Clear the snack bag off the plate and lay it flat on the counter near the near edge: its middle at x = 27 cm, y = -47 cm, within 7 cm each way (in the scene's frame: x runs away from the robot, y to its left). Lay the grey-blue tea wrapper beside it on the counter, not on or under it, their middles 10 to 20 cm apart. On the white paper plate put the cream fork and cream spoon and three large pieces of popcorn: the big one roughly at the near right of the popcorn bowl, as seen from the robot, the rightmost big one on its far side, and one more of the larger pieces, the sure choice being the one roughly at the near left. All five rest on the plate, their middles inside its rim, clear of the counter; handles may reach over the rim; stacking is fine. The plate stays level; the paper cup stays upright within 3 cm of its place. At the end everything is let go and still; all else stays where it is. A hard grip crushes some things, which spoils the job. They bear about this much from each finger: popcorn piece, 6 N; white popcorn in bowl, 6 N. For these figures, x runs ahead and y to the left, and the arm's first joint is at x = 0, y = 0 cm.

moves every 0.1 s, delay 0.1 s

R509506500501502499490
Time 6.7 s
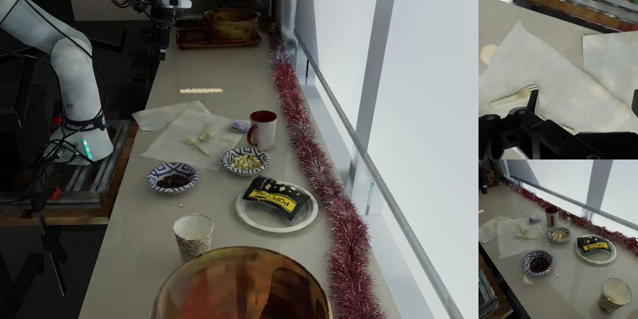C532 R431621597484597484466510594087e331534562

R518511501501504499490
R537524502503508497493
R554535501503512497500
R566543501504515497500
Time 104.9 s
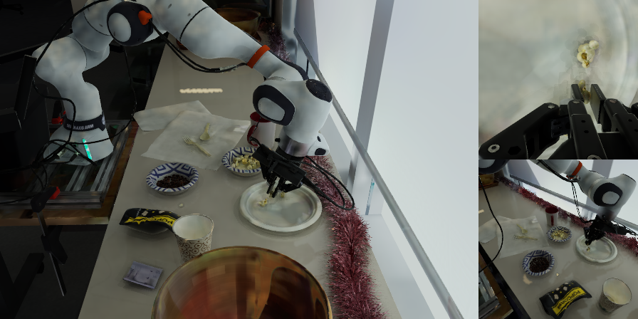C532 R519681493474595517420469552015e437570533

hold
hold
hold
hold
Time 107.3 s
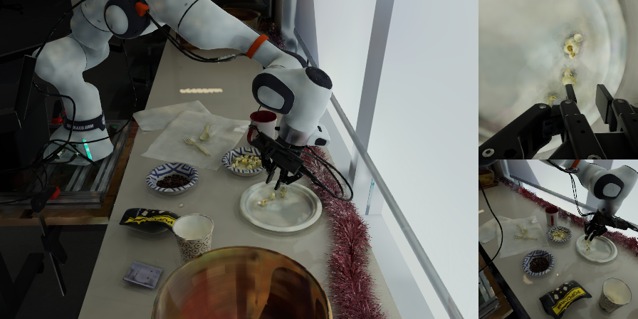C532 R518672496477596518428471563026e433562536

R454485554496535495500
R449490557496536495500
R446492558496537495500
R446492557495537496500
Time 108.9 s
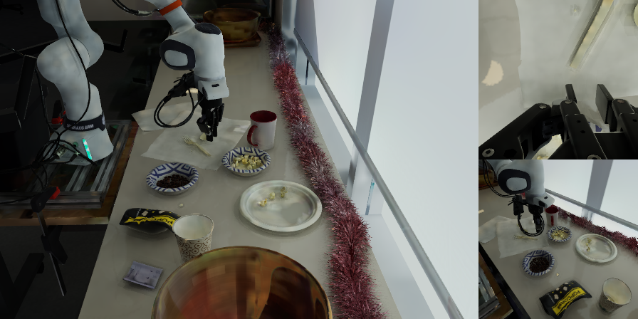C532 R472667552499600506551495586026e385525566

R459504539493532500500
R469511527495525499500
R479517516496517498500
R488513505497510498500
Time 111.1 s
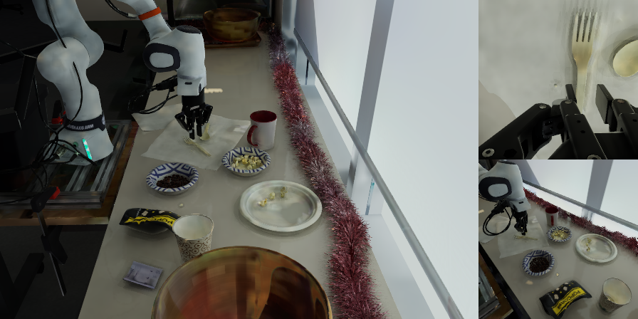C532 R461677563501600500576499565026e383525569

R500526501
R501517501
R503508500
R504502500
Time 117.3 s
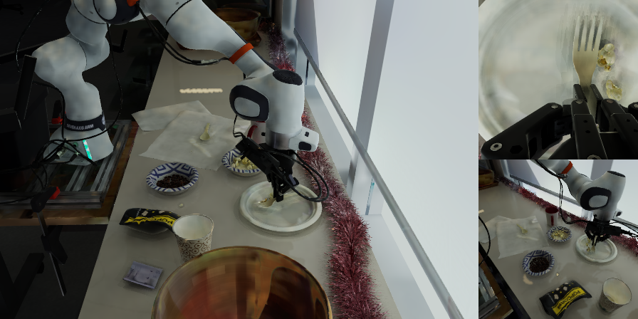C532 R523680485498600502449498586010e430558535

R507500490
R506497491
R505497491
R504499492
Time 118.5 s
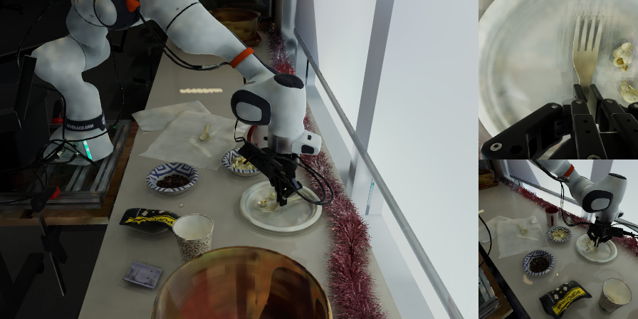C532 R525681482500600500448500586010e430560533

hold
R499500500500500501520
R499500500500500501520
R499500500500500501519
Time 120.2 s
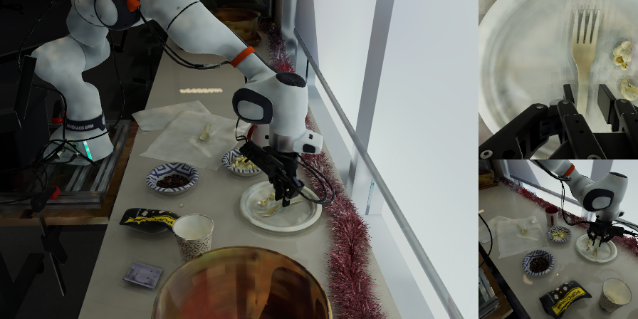C532 R526678482499600500448499586030e430559534

R478456536500491500500
R468461550500487500500
R458472565501483500500
R451481573501481500500
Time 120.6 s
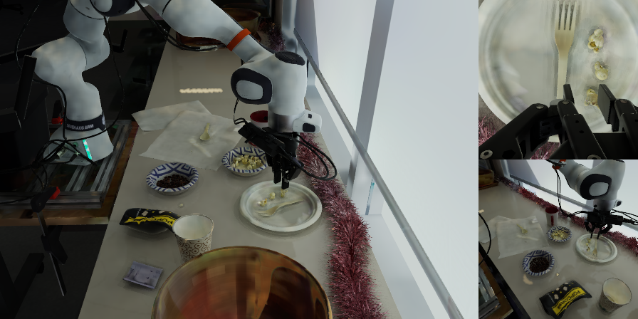C532 R524669490499600500443499582030e426552538

R448489577500480499500
R446493577500479498500
R446495576500478497500
R446495575500478497500
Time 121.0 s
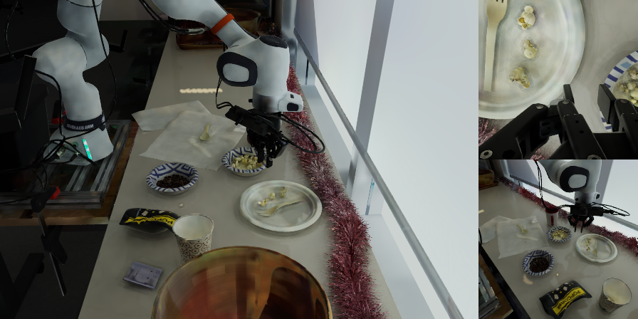C532 R513666511497600501429497570030e417541547

R446494573499479497500
R447493572499479497500
R448493572499479496500
R449493571499479496500
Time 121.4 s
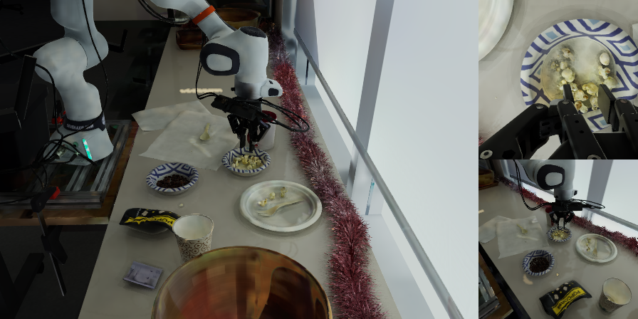C532 R501666534496600501417496555030e407533555

R449494570499479496500
R449494570500479496500
R450494569501480496500
R451494569501480496500
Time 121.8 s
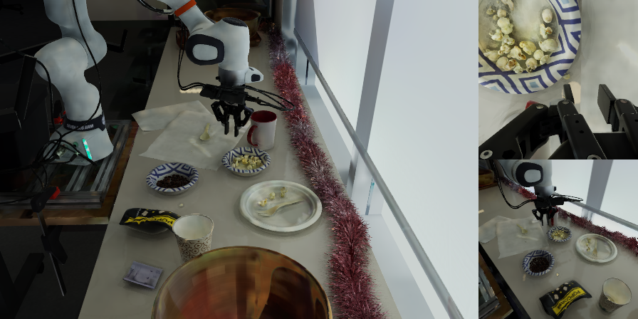C532 R488666559496600499406496534030e396528564

R452496568501480496500
R453497567501480496500
R456503563501482496500
R458508559501483496500
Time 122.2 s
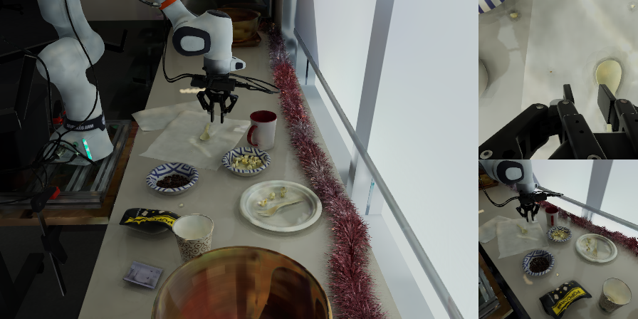C532 R477666578496600499402496518030e388525570

R468516541501487496500
R477521525501491497500
R487517509502496497500
R494511501502499497500
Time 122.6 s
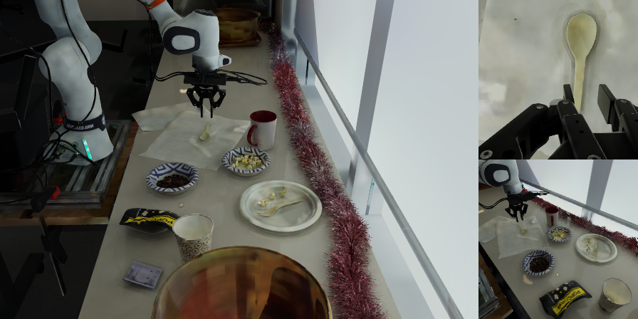C532 R468670592497600498400498504030e384525574

R498507499502499498500
R499505499
R499504499
R499503499
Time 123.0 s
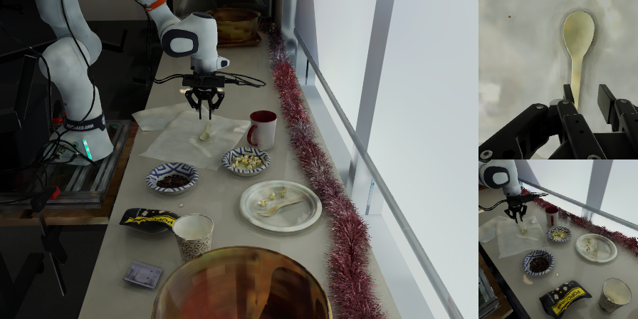C532 R468671592498600499400498504030e385525574

R498503498
R498502498
R499501498
hold
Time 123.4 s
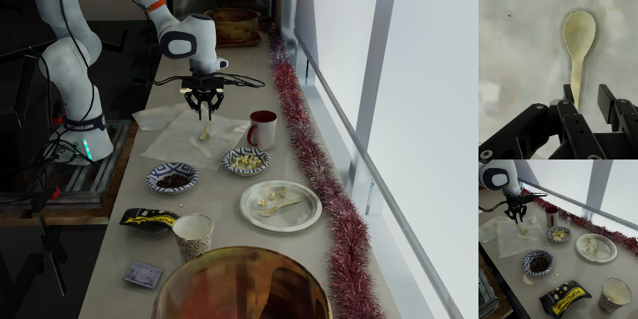C532 R467672592499600500400499503030e385525574

hold
hold
hold
hold
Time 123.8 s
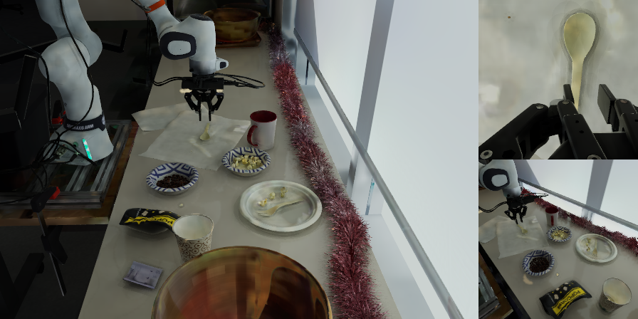C532 R467672592499600500400499503030e385525574

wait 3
R501506500
R502514499
R502524499500501500500
R501533499
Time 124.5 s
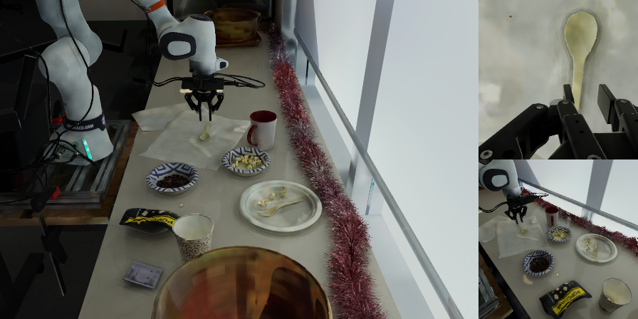C532 R468673592500600501400500503030e387526573

R501533499
R500530500
R501521501
R502513500
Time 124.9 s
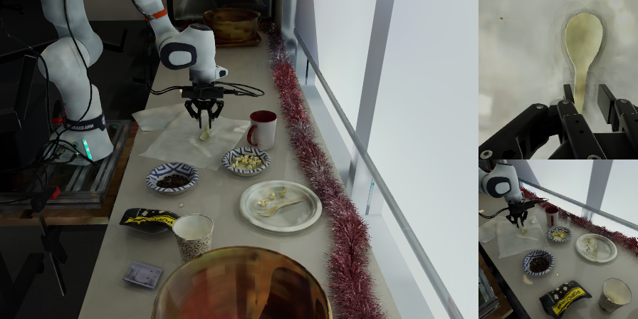C532 R467681592500600501400500503030e394527572

R504507500
R505504499
R505503499498501500470
R504504498498501500470
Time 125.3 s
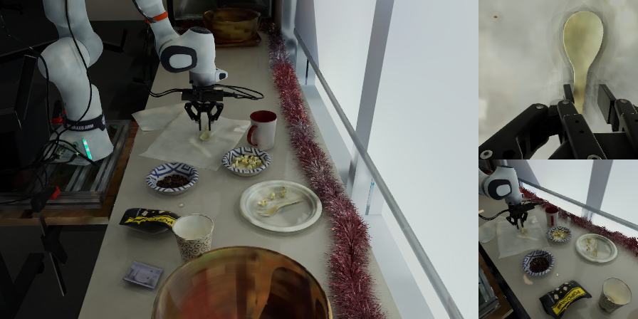C532 R467682592500600501400500503026e396528571

R503504499499501500473
R502504501500500500483
R501503502500500500489
R499503502500500500489
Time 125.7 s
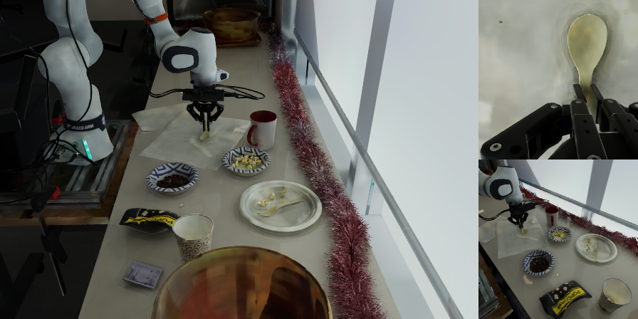C532 R468682591500600500400500504011e397528571

R499497502500500501489
R498491502
R498480502
R498469502
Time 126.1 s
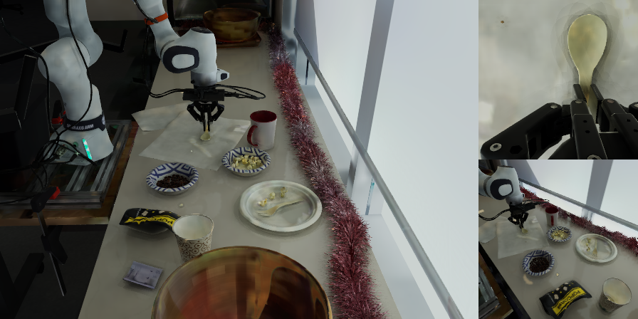C532 R469682591500600500400500505011e396528571

R497464501
R496462500
R494469500
R492477500
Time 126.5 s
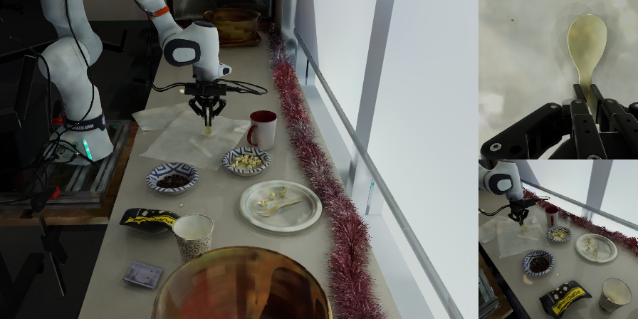C532 R470676592500600500400500505011e392526572

R491484501
R490488501
R490490501
R490490500
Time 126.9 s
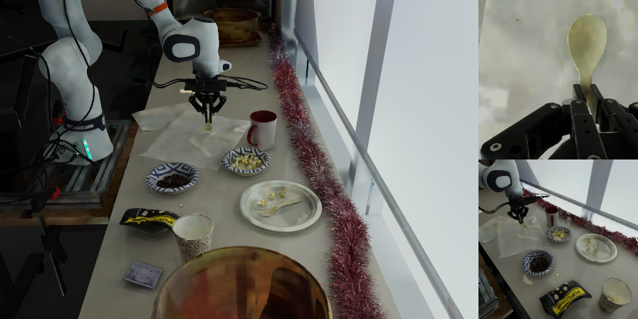C532 R470674592499600500400499505011e389526573

R492490500
R494492499
R496494499
R498498499
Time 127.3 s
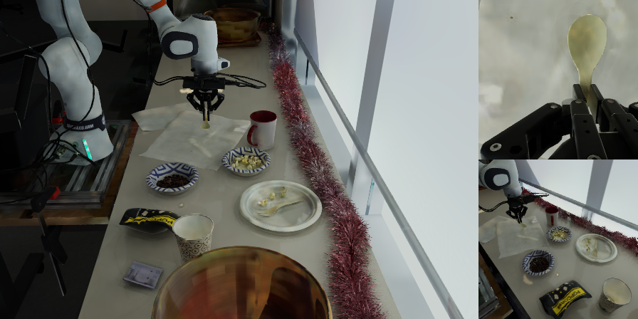C532 R468672592499600500400499504011e386525574

hold
R501502500
R502502501
R502502501
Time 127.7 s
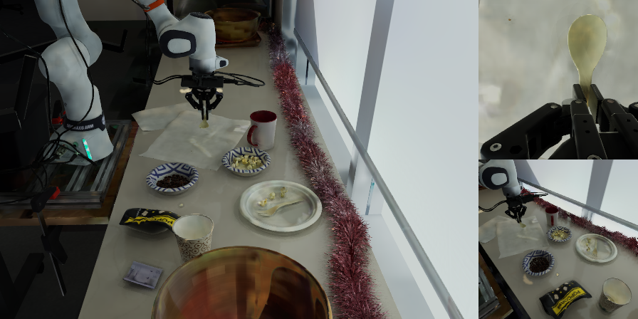C532 R467671592499600499400499504011e384525574

R502502501
R502502501
R502502501
R502502501
R502502501
R503498497
R505493492501502500490
R510491473501506499490
R514489454500509500490
R518490435499513500490
R520491424499515500490
